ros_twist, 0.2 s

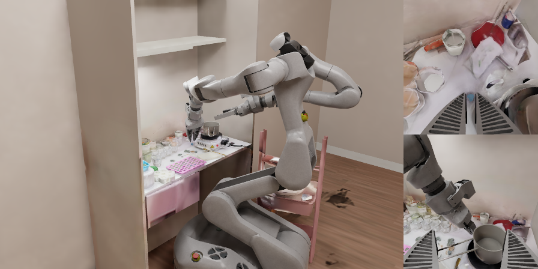R 353 -262 205, 92 -1 -38, -2 -100 -2, 119. L 523 -271 41, 24 -37 -90, -71 -70 10, 16. Camera -301 1666 836, 35 -87 -34, -93 -37 0

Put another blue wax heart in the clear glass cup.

right_twist: {linear: {x: 0.000, y: 0.000, z: 0.000}, angular: {x: 0.00, y: 0.00, z: 0.00}}
right_gripper: {position: 0.119}
left_twist: {linear: {x: 0.008, y: -0.008, z: -0.034}, angular: {x: 0.00, y: 0.00, z: 0.00}}
left_gripper: {position: 0.017}
